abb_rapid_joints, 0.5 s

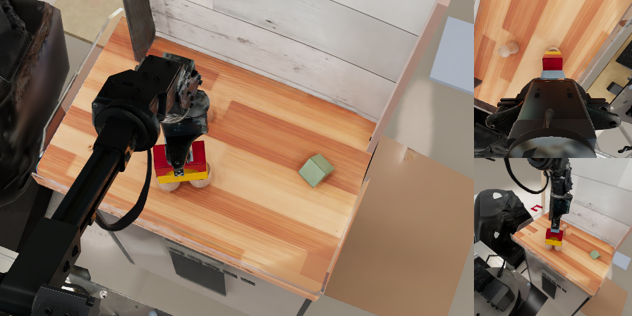R joints 8 -5 32 1 63 67, 249 21 131, 1 -1 -100, -87 -48 0, 29. Camera 9 -152 867, 32 13 -94, 39 -92 0
MoveAbsJ [8.5,-5.1,32.0,1.0,63.4,66.5], vmax, fine, tool0;
g_MoveTo 29.3;

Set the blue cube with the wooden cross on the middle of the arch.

MoveAbsJ [8.5,-4.7,33.6,1.3,61.7,66.5], vmax, fine, tool0;
g_MoveTo 18.5;
